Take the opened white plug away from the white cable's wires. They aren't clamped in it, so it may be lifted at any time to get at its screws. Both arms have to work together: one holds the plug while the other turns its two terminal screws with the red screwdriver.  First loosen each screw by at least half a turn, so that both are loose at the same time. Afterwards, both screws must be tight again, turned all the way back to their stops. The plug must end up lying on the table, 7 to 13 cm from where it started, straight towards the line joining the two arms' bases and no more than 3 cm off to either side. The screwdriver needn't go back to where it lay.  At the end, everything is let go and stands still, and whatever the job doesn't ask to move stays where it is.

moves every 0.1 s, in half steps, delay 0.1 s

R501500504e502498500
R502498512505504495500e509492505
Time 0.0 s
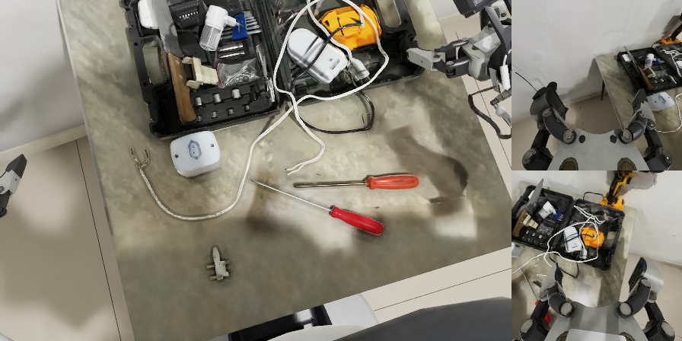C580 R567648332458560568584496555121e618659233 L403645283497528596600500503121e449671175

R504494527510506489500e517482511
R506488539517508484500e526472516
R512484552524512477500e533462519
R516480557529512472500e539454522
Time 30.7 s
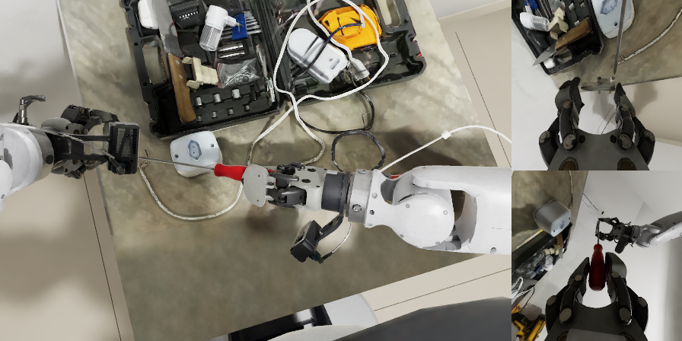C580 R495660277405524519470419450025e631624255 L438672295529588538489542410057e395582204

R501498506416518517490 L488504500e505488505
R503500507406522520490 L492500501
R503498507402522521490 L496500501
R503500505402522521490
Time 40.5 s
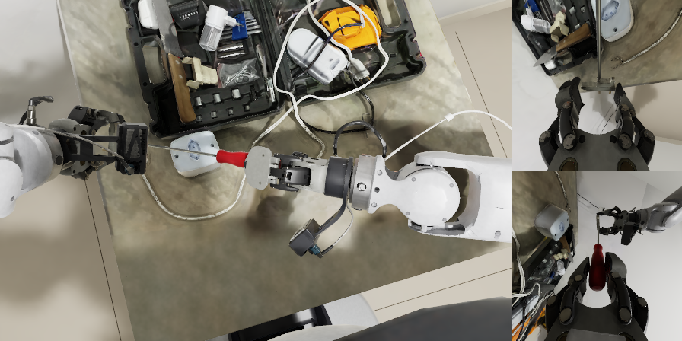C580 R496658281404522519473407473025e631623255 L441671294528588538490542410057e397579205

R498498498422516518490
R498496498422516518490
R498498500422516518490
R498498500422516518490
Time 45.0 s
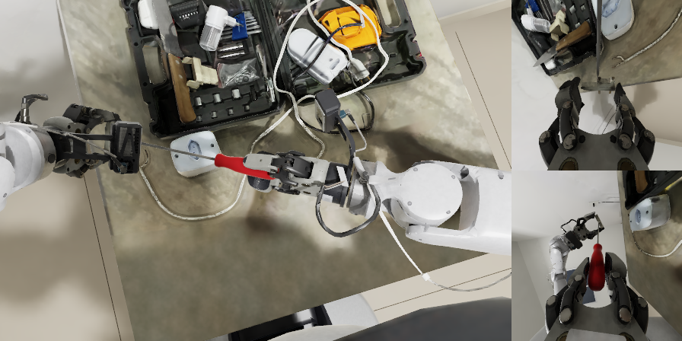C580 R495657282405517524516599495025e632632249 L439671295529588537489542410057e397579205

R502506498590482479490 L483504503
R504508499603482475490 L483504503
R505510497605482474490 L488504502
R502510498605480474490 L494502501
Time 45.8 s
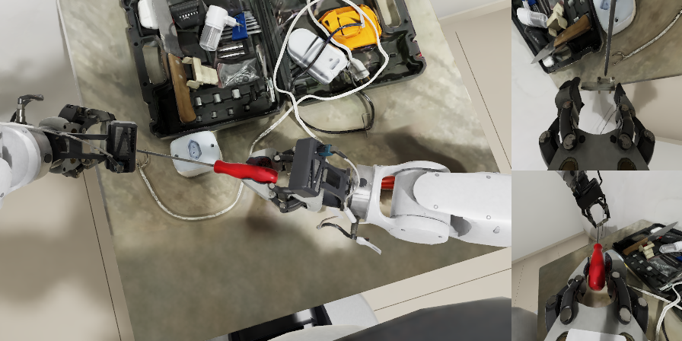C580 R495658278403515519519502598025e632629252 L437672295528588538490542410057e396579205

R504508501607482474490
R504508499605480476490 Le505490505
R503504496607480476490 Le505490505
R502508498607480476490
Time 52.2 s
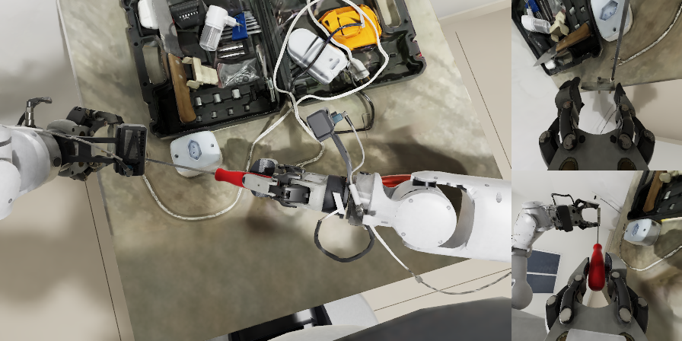C580 R495660277404516522523592531025e632632249 L441671294528588538490542410057e397577205

R498500500420516518490
R498500500420516518490
R498500500431514516490e500518486
R500498500439512513490e500516486
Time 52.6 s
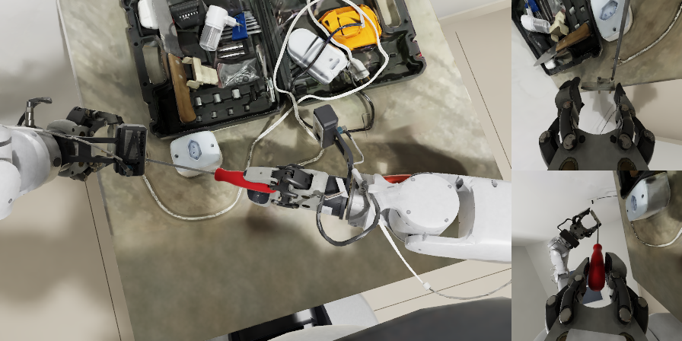C580 R495660277404517523511596473025e632633248 L441671294528588538490542410057e397577205

R498498498454510511490
R498498498467506507490
R498498500483504505490
hold
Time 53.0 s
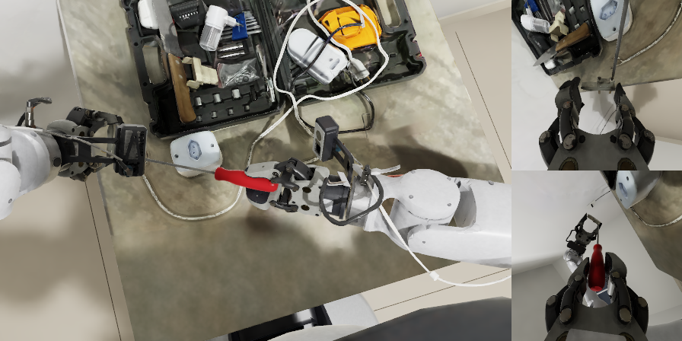C580 R495660277405519524503583445025e632635246 L440671294527588538490542410057e397577205

hold
R498496500
R498496500
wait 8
R498498500481504505490 L498500500
R498498500462506508490 L496500501
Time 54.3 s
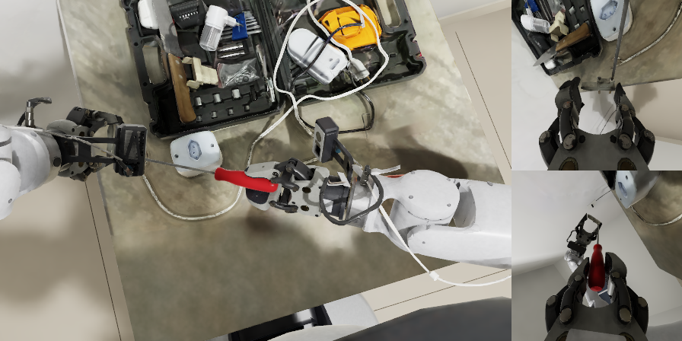C580 R495661277405518524501581442025e632636246 L440671294527588538490542410057e397577205

R498498500462506508490 L488502502
R500498498469506507490 L479504505
R500500498479504505490 L475506504
R500500498490502502490 L473508504
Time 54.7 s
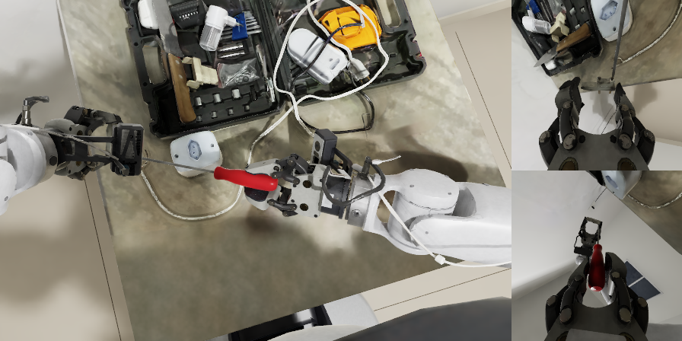C580 R495660277405519524494565424025e632636245 L440671294529588538489542410057e397578204

R520510489527492494490 L463506490
R540522480562484489490 L453502477
R557538474575480483490 L473506453493494503490
R563546473580478480490 L500512437487490504490
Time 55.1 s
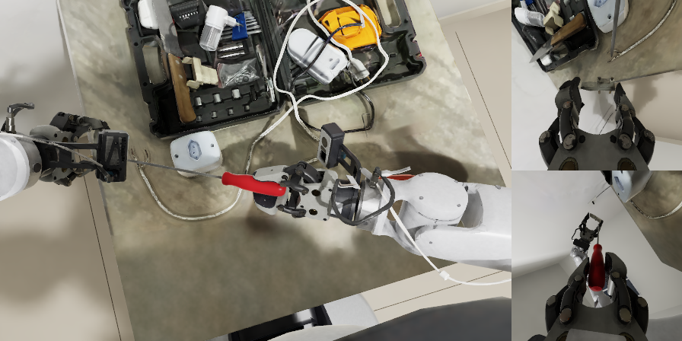C580 R499661275404515522501584446025e635632244 L434672290528589537490541409057e395578201

R565546474582480480490 L534520424483490505490
R565546474582480480490 L551522421481488505490
R565546472582480480490 L561524418479488505490
R566544476584480481490 L561524418479488507490e502504510
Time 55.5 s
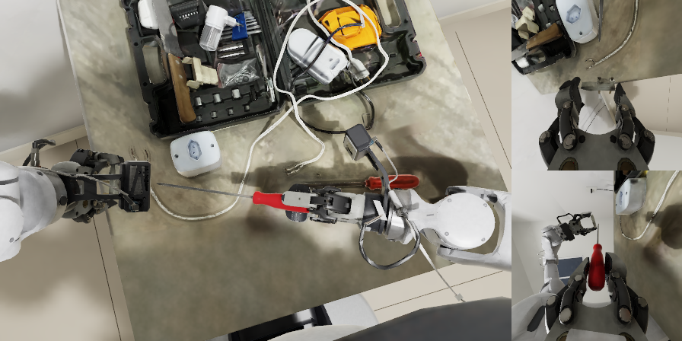C580 R511668269402515516516598508025e641622240 L443676275524593527497528404057e394578198

R567544474582480480490 L561524416479488507490e503506519
R564542476582480480490 L565524419481488505490
R565542474582480480490 L565526419479490507490
R565542474582478480490 L563526417479490507490
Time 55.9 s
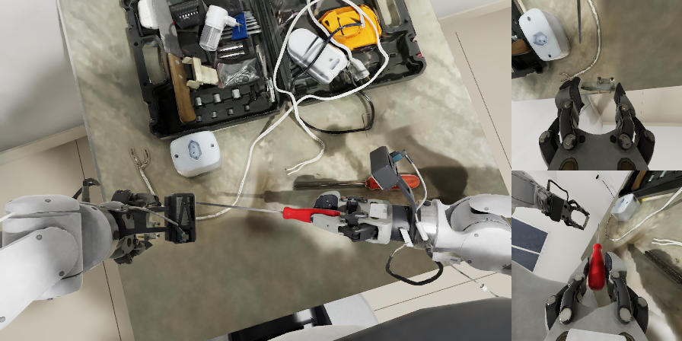C580 R523675264402518511521571568025e643614237 L456680258518597515507514401057e396577203

R565544474582478480490 L563526417479490507490e518514551
R564544476584480483490 L563526417479490505490e520524556
R554552478565484486490 L567526419479490503490
R541562482546488489490 L563526421481490505490
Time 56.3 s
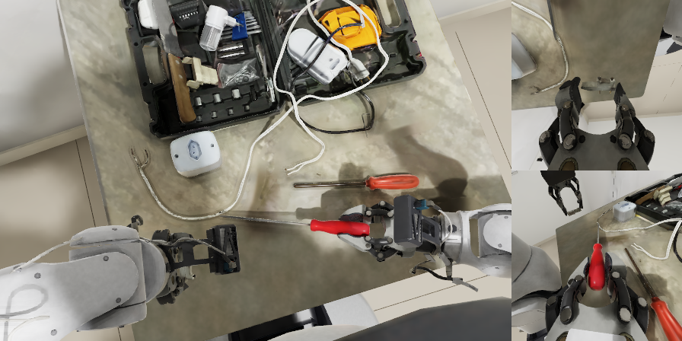C580 R535683259403523509513516598025e644608236 L470685241515599501516499401057e401579214

R522560491523494493490 L553534431485492508490
R507554493 L544540438489496508490e535550562
R503544496 L532544452497498508490e531556551
R503536496 L526548462501500506490
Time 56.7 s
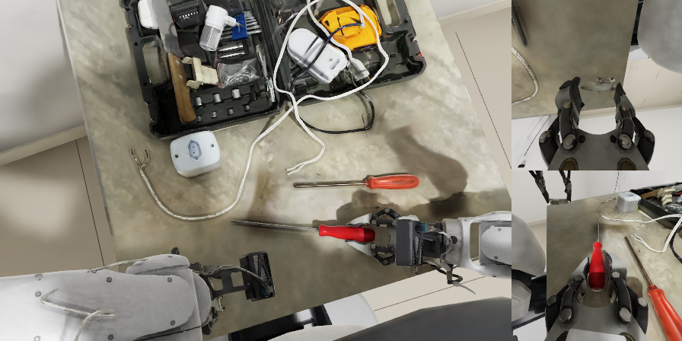C580 R538693257404526508509500600026e644613236 L481692228510599494522491403057e409585227

R502520498 L516544472501500506490
R502508498 L510540477501502506490
R502504498 L504530486503500507490
R502504498 L502524490
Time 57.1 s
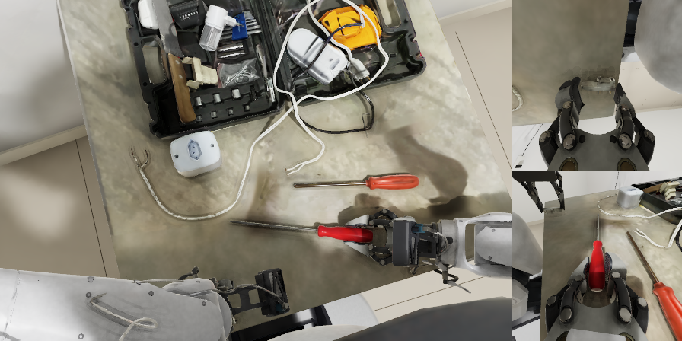C580 R538696257404526509509500600026e643616236 L485700223507600495523494403057e415593234

R502504498 L496514497
L494506501
L495504503
L495504505
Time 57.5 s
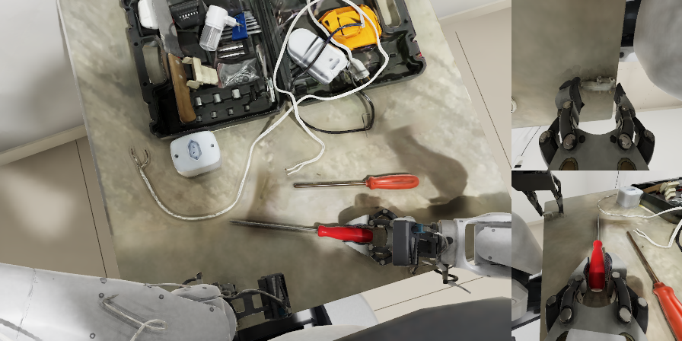C580 R539696257404526509509500600026e643616236 L486702221506600495523494403057e416595236

L495502503
L493502505
L495502503
L497502504
L498500502
hold
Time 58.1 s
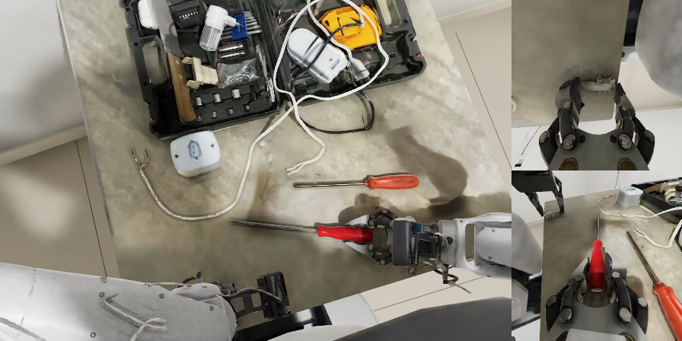C580 R539696257404526509509500600026e643616236 L485702222506600496523495403057e416595236

hold
R500502498500500500522 L500500500500500502514
R500502498500500500522 L500500500500500502513
R500502500500500500518 L502500500500500500512
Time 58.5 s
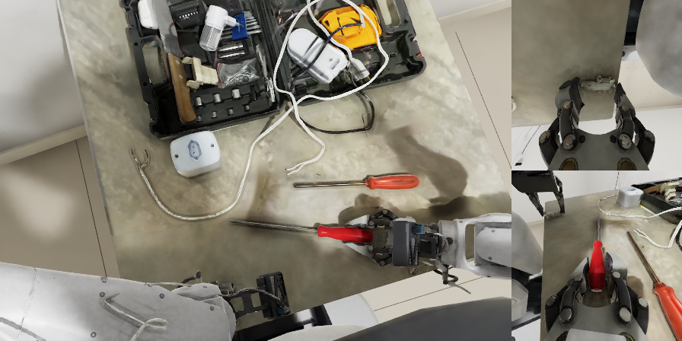C580 R538696257404525508509500600035e643616236 L485702222505600496523495403062e417595236

R501502504
R501502504
R501502504
R501502504
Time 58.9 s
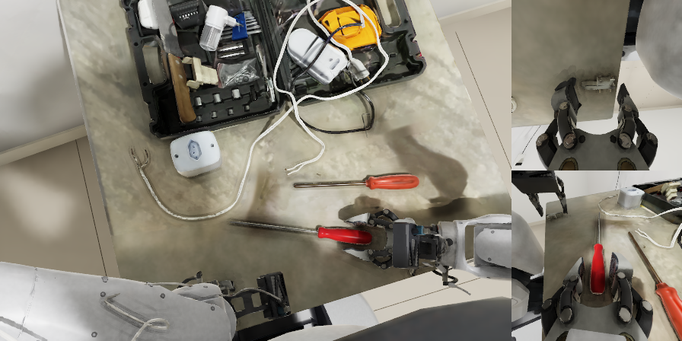C580 R538696256404525508508500600045e644615236 L485702222505600496523495403069e416595235

R510482503 L500478502
R518464503 L499454504
R524436502 L493436517497502495500
R526420500 L490428527491502491500
R526416502 L487432534491498491500
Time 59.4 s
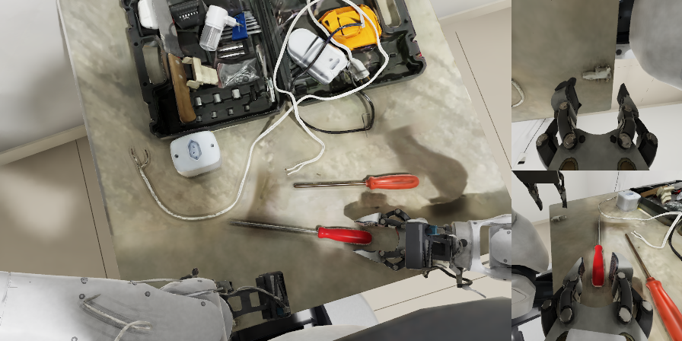C580 R543690256404526508509501600045e645607235 L484693222507599491521490403069e413590232

R524416504 L486440536493498493500e457480449
R521424505 L490466525e474496470
R517432505 L498488514
R507458505
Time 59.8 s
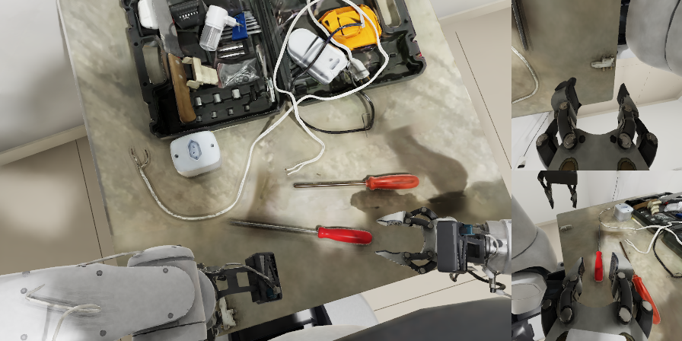C580 R548676255404527508509501600045e644591233 L482683227511599487522485404069e406585224

R499478504
R495488503
R493488503
R493488503
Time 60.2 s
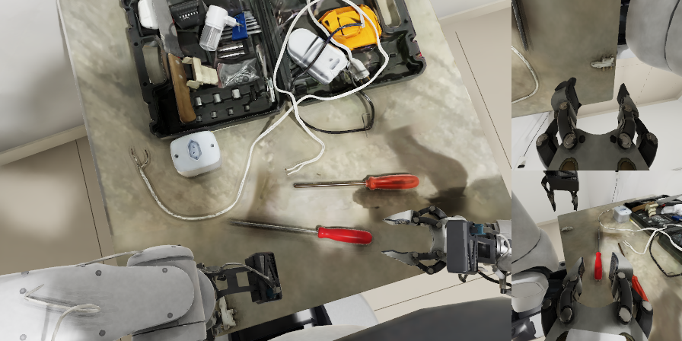C580 R549673255404527508509501600045e644587232 L482683227511599487522485404069e406585224

R493488503
R495492503
R497496504
hold
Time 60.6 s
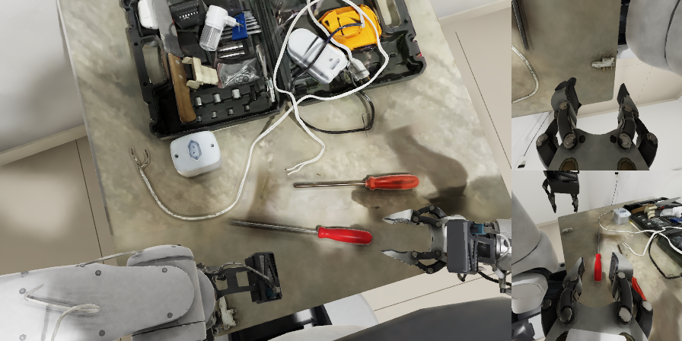C580 R549672256404526508509500600045e644587232 L482683227511599487522485404069e406585224

hold
hold
hold
hold
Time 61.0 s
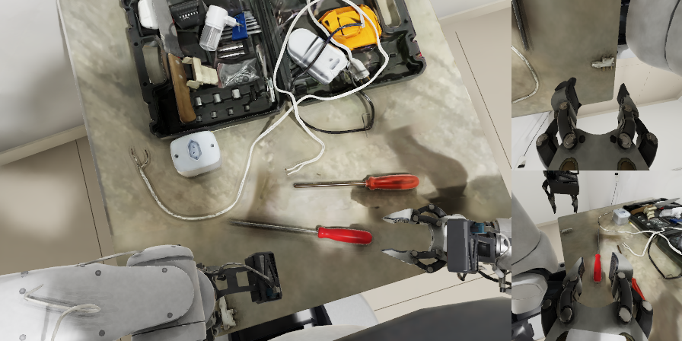C580 R548672256404526509509500600045e644587232 L482683227511599487522485404069e406585224

hold
hold
hold
hold
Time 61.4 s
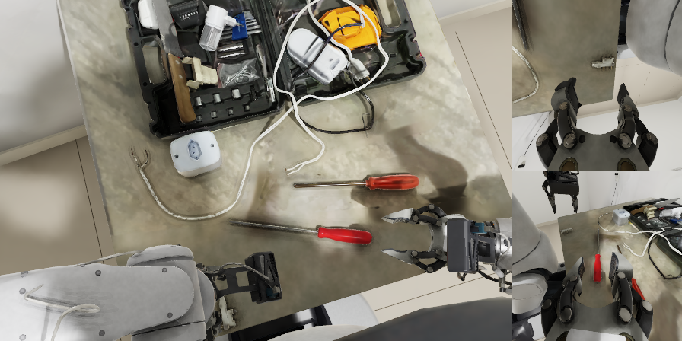C580 R548672256404526509509500600045e644587232 L482683227511599487522485404069e406585224

hold
hold
hold
hold
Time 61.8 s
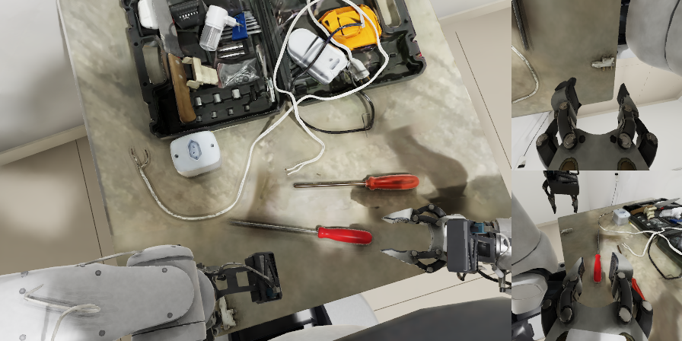C580 R548672256404526508509500600045e644587232 L482683227511599487522485404069e406585224

done
